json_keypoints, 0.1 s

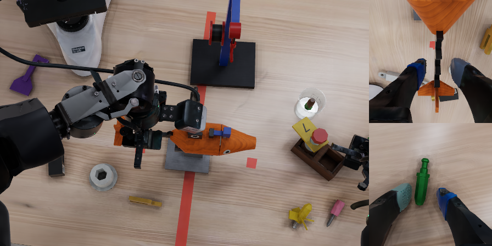R 344 -340 12, 52 -12 -85, -23 -97 0, 33. L 295 73 109, -1 -5 -100, -100 -3 1, 29. Camera 56 -18 910, 31 4 -95, 12 -99 0
{"right": {"points": [282.1, -325.5, 113.6, 350.3, -314.6, 11.9, 338.0, -366.2, 12.0]}, "left": {"points": [296.0, 79.2, 229.0, 270.5, 72.5, 109.4, 319.4, 74.2, 108.9]}}

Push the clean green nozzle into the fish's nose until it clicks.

{"right": {"points": [283.6, -324.0, 112.9, 352.3, -312.0, 11.6, 340.3, -364.8, 11.6]}, "left": {"points": [295.3, 78.3, 228.2, 269.5, 72.8, 108.5, 319.3, 74.5, 108.1]}}
